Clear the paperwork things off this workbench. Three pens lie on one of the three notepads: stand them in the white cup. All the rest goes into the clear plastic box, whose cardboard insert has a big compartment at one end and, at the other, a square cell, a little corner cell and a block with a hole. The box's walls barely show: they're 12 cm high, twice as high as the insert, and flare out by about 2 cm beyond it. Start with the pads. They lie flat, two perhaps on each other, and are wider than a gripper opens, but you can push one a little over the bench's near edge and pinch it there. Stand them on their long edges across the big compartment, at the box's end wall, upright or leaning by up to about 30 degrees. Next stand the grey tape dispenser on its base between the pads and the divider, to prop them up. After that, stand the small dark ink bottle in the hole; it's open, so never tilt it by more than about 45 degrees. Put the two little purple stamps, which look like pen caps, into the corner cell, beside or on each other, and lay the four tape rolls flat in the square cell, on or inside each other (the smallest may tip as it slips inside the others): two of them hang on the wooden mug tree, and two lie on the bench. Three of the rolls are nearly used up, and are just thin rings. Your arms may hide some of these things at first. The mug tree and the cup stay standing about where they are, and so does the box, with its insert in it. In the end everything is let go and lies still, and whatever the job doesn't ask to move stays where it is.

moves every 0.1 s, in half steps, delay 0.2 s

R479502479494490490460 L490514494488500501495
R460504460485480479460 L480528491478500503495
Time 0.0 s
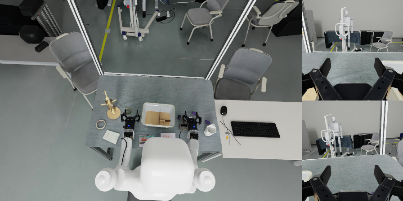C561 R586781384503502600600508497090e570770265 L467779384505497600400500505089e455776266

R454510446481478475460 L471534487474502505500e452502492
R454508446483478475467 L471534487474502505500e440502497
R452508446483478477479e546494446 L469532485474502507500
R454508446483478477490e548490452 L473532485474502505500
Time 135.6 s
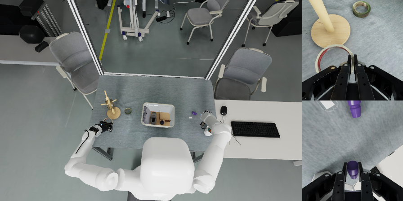C561 R626809372536592516556465575026e604714316 L422810363534577554416499554008e393746275

hold
hold
hold
hold
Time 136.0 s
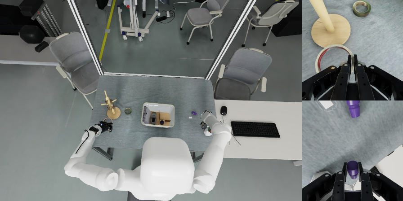C561 R626809372536592517556465575026e604713317 L422810363534577554416499554008e393746275

R474490503496498506490
R446480504491494512490
R430474507491492514490
R430476507493494514490
R430476505493494514490
R430476505491492514490
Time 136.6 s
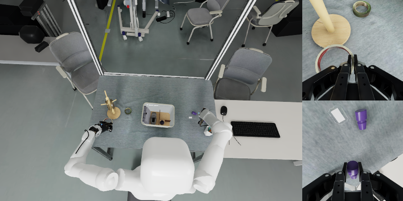C561 R615805373527595512555475579026e603709318 L422810363534577554416499554008e393746275

R428476505493490514490
R430474503495490512490
R430474501495492512490
R430472503495492514490e496492502
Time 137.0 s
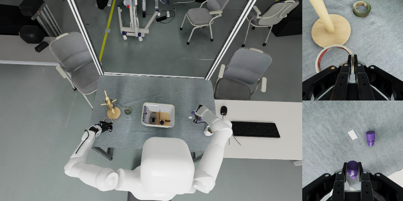C561 R601800373518598507552484584026e602706320 L422810363534577554416499554008e393746275

R430472501495490512490e498494502
R434474499495492512490
R434474499495490512490
R432472501497490512490
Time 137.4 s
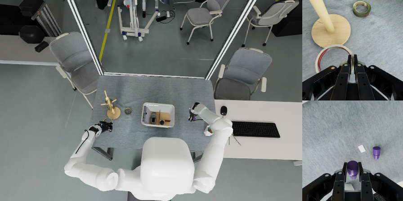C561 R586794373508600504547493588026e600703321 L422810363534577554416499554008e393746275

R432472499497490512490
R432470497497490512490
R436472499498492510490 L522480503500502498493
R442476499498492508490 L544460506500504496493
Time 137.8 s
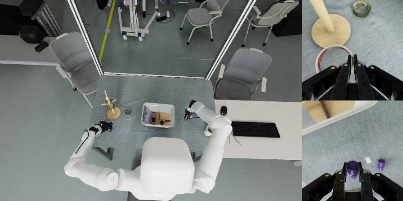C561 R575789373501600502543498590026e598700322 L422810363534577554416499554008e392746275

R456482498498494506490 L544460508500504496493
R454482496498492508490 L544462508500504496493
R446480496496492508490 L552458510500504494493
R454484498498492506490 L546464508500504494493
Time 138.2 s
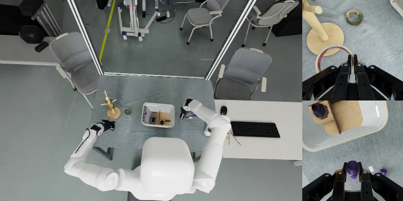C561 R566785373496600501538501592026e596698324 L430803364537577552417502556008e393745276

R450484498498492508490 L548466508500504494493
R440480495496490510490 L556462510500504494493
R428480493497488512490 L560462509502504494493
R428486491499488512490e480512507 L554468508
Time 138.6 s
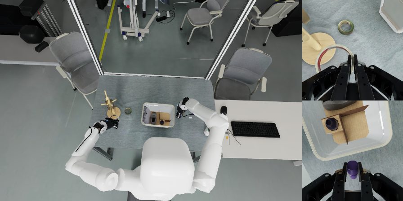C561 R555782372490599498533505594026e593698325 L440795366541575551419505558008e394746279

R429502489497486514490e480524507 L552472506500504496493
R431522483495484516490 L554472506500506494493
R453546484497488512490 L552474508500504494493
R473562483496490510490 L554476506500504496493
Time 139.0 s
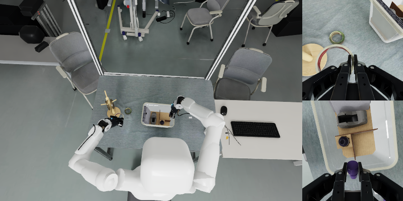C561 R541781371481598495522509597026e588701327 L450789367544574550420507560008e397747282

R491572484496494506490 L554476506500504496493
R499570488 L552478506500504494493
R502548490 L536486504
R502540490 L532488503
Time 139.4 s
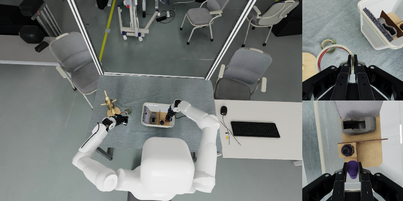C561 R538793369477597494517510598026e585708327 L460785368548573549422510561008e400749286

R502540494 L534488502500502498493
R502542490 L536486502
R500528492 L522492503
R500518494 L520494501500502498493
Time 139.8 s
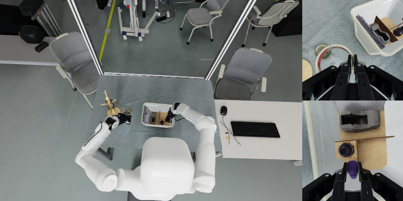C561 R539800368477597494518511598026e583713326 L465782369549572549422511562008e403750289

R500514496 L520496501
R500514494 L520496501
R500514494 L518494501500502498493
R500512496 L518494501
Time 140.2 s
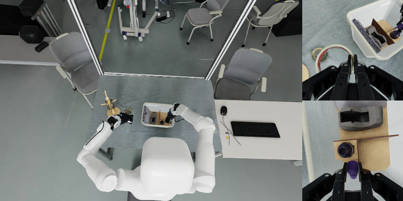C561 R539803368477597493518511598026e582715326 L469781369550572548423512562008e405751291

R500512496 L518496501
R500512496 L518496501
R500510494500500500514e494494502 L512498499
R500506494500500500507e494492504 L506498500
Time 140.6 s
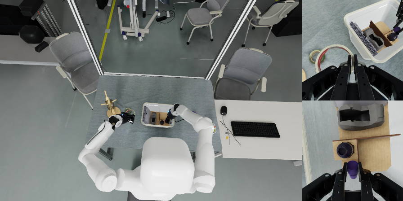C561 R539804368477597493518511598026e581716326 L471780370550572548423512563008e407751292

R500498498500498500505
hold
hold
hold
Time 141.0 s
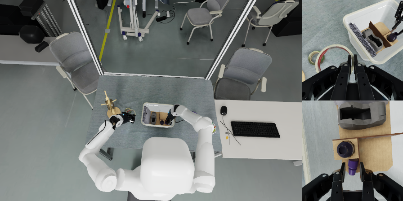C561 R539805367477597493517511598034e581714327 L472780370551572548423512563008e408752293

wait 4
R496470502 L520496501500502498493
R492442506 L540490502500504496493
R497428514500502498500 L546488504498504496493
R515432517506504496508 L548488506498504496493
R533436521512506493508 L554488506500504496493
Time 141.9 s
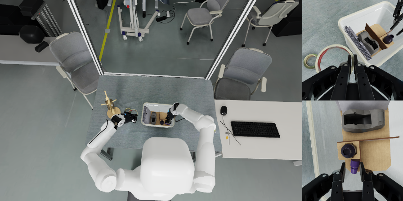C561 R538795368478597492518512598035e584708327 L479778370553571546425514565008e411753295

R533450517510506496506 L544492504
R543466516512508495500 L550494504500502496493
R559474517516510491500 L560492507500502494493
R573482521517512487500 L572492507500504494493
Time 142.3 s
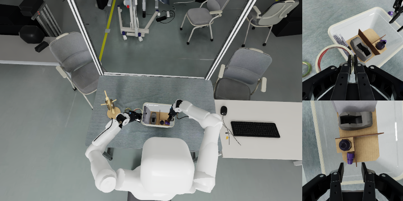C561 R545786371481598502522503597041e591701326 L489776371556570545427516566008e418754300

R573490523517512487500 L572494507500504494493
R573504523518510489500 L574498505500504494493
R573512523518510489500 L572500505500504494493
R571518519516512489500 L572502505500504494493
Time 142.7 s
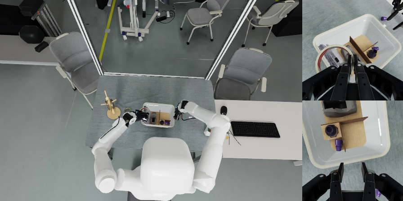C561 R559785376490598516529488595041e598698323 L504776372560567543429519568008e428755304

R569524517516512489500 L572504505500504494493
R569528515516512489500e529526481 L572508505500504494493
R571530513516510489500e527530481 L570512505500504494493
R568536509514512491500 L570516503
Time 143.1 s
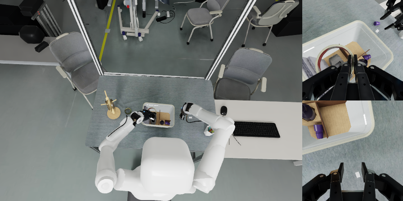C561 R571788380498596527534475591041e602700320 L516777373563565542431522569008e437755307

R566538507514512491500 L570518501500504496493
R566544501514510489500 L570522499502504494493
R564548499514510489500 L566526501502502494493
R540532496506506494500 L540518498
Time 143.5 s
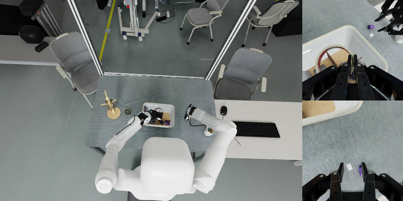C561 R584795382507592538538463585041e606705317 L530780374566563541434523571008e447756308

R536528494504506494500 L530522503
R540526500510506494500 L526530509
R542532496508506494500 L530532507
R526520495 L516518505e509486514
